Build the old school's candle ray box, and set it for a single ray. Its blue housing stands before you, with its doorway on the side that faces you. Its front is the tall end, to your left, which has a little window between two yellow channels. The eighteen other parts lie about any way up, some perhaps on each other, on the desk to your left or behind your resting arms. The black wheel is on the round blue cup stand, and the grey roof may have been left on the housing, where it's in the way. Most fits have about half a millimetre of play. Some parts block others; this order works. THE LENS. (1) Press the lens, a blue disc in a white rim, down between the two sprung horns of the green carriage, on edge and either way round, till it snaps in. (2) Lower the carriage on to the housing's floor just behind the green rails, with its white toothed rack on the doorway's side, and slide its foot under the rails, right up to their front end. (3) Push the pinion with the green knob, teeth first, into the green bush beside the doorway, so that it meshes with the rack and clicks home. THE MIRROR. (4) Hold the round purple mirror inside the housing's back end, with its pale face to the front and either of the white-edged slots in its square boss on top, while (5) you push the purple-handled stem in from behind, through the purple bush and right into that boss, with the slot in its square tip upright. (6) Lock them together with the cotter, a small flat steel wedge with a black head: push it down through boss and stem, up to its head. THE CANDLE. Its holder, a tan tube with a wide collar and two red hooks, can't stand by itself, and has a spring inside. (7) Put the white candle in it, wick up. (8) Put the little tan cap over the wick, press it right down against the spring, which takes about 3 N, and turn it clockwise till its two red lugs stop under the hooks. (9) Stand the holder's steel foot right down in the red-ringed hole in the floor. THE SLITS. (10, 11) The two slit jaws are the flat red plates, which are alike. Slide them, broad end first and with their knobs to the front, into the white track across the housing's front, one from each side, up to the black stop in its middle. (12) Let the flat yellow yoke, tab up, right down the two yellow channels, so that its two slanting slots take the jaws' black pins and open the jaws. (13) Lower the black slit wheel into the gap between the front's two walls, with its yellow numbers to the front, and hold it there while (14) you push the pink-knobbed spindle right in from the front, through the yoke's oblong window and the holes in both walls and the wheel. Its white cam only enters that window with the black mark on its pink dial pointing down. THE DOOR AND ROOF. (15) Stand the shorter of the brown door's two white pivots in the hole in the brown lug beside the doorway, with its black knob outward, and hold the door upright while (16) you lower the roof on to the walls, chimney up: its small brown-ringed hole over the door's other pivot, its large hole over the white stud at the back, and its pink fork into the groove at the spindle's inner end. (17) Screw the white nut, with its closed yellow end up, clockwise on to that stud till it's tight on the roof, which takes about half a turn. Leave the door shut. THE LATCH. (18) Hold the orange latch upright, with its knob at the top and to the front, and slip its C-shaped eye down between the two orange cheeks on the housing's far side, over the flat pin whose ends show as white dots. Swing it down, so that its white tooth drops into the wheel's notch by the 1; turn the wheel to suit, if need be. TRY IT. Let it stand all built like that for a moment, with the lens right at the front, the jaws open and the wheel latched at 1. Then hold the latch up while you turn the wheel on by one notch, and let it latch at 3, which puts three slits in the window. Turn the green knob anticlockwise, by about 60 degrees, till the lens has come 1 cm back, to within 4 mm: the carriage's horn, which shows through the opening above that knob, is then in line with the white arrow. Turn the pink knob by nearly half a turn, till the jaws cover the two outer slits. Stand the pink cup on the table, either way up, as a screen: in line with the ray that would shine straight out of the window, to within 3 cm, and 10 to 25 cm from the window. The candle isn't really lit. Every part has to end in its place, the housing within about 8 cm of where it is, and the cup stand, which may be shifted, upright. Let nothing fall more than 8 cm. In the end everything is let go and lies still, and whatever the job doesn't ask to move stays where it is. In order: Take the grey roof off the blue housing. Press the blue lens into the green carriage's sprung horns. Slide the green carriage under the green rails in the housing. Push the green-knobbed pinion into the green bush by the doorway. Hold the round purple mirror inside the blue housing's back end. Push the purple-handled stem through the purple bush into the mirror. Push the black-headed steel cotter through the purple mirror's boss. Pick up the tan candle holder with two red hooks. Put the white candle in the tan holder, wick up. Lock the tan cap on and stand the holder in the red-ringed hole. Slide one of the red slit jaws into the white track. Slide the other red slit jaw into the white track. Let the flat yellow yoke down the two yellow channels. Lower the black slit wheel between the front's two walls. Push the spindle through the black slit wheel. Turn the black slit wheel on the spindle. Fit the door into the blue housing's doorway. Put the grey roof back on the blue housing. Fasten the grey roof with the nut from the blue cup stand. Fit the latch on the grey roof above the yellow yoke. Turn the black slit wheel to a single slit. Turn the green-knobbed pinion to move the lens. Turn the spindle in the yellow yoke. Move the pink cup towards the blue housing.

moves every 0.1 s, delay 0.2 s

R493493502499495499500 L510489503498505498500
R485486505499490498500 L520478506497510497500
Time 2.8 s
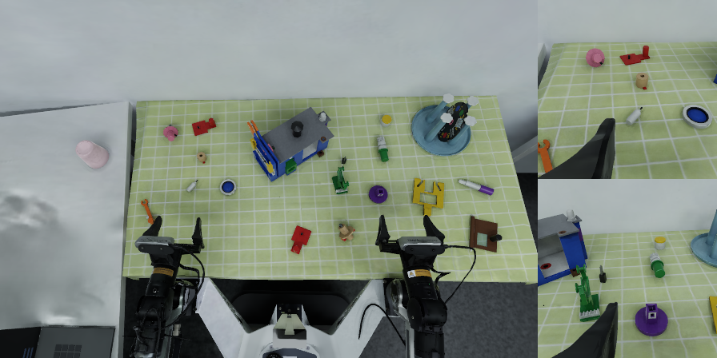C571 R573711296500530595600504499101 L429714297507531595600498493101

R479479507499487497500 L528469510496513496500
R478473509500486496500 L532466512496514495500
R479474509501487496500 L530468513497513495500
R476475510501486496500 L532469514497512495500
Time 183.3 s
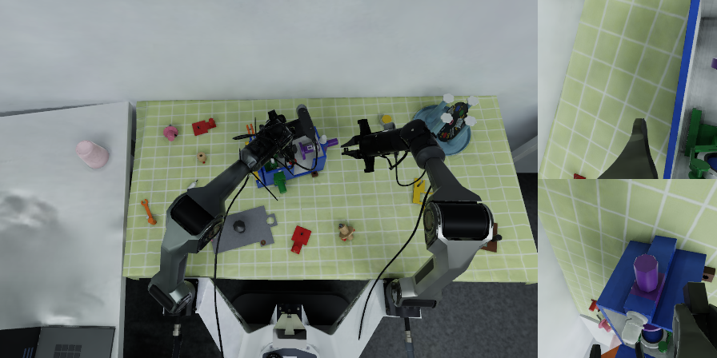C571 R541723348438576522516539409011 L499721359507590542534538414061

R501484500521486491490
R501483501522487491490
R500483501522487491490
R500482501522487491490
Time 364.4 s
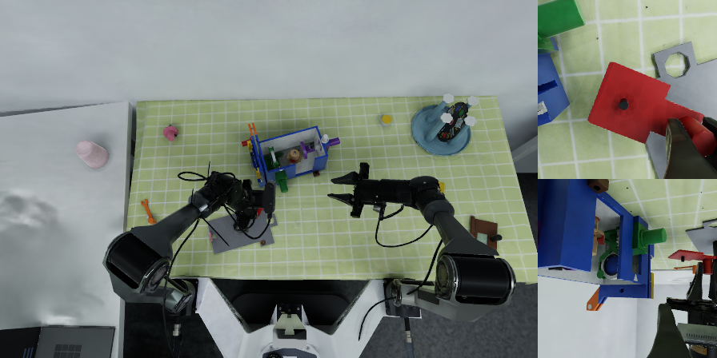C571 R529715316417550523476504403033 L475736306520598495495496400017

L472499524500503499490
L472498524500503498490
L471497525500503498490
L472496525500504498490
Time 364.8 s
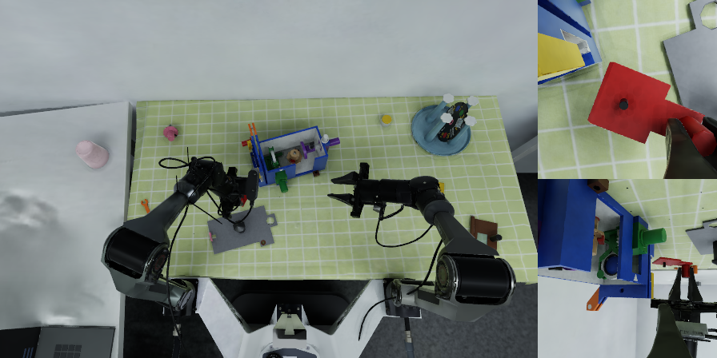C571 R529715316417550523476504403033 L465736315520598495492497400017

L471500525500504498490
L472503524500503497490
L474505521500503497490
L484504513500502498490
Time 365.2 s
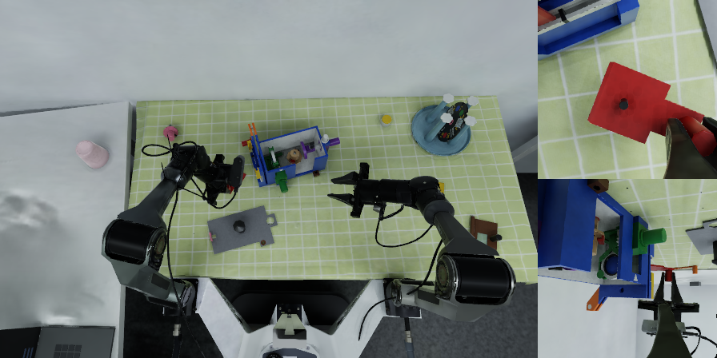C571 R529715316417550523476504403033 L455735325521598496489498401017

L490509507
L494514504500501498490
L495516504
L494516504
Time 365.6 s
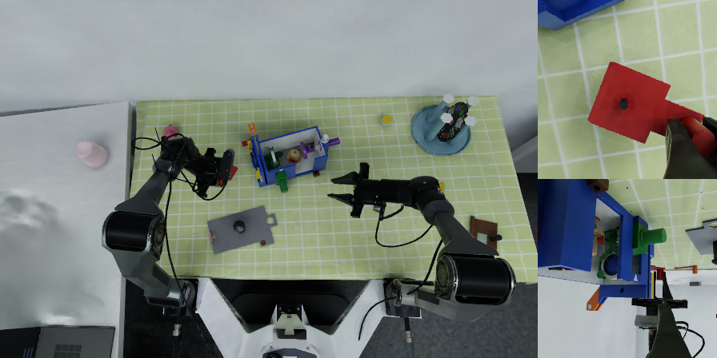C571 R529715316417550523476504403033 L449737330523597495487498401017

L496512502
L498511500
L499511499
L499512498
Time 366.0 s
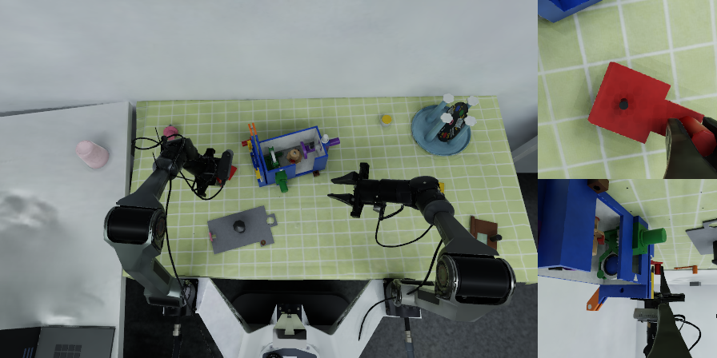C571 R529715316417550523476504403033 L448741331523597496486499401017

L499513498
L499513498
L499510498
L499507498
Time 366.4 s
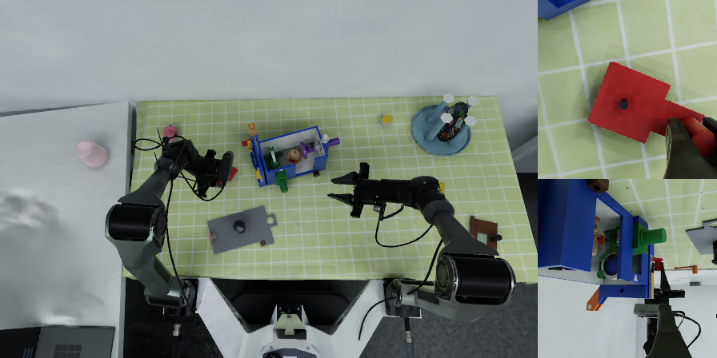C571 R529715316417550523476504403033 L448743331523597496486499401017

L499505498
L499504498
L499504498
L499503498
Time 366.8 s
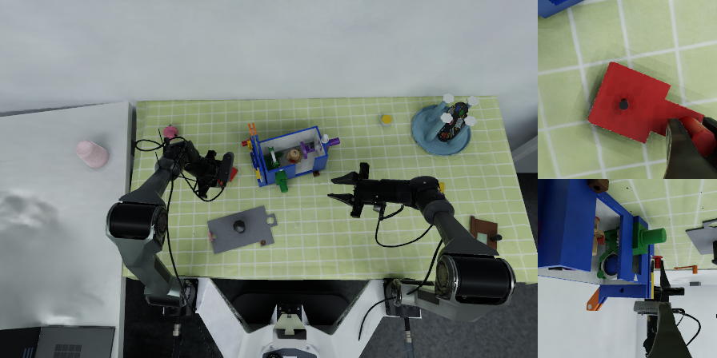C571 R529715316417550523476504403033 L448745331524597496486499401017

L500502499
hold
hold
hold
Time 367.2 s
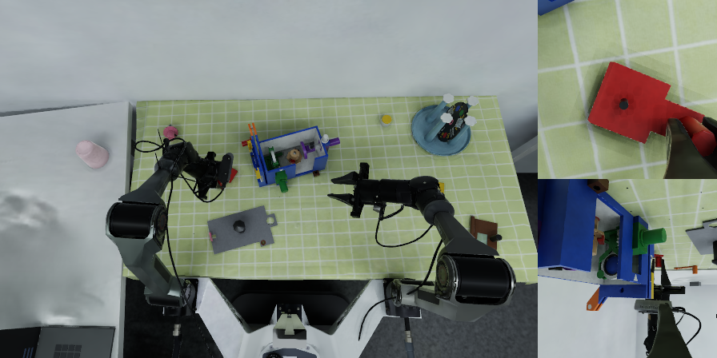C571 R529715316417550523476504403033 L448745331524597496486499401017

L500502500
L500504500
L500505499501500501490
L499506499
L500506500
L500505500
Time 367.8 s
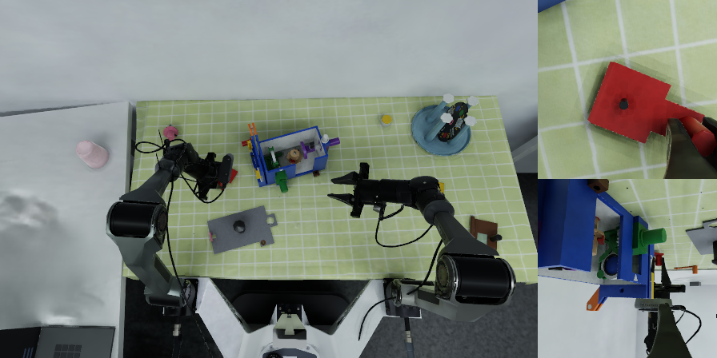C571 R529715316417550523476504403033 L448747331524597496487499401017

L500503500
hold
hold
hold
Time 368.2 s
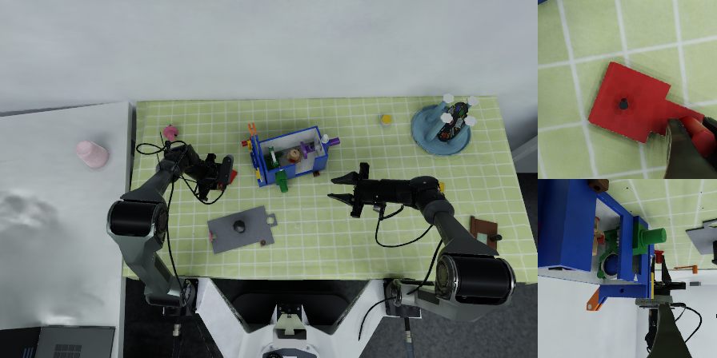C571 R529715316417550523476504403033 L447748331524597497487500401017

hold
L499500500
L499500500500500500514
L499500500500500500512
L499500500499500500507
hold
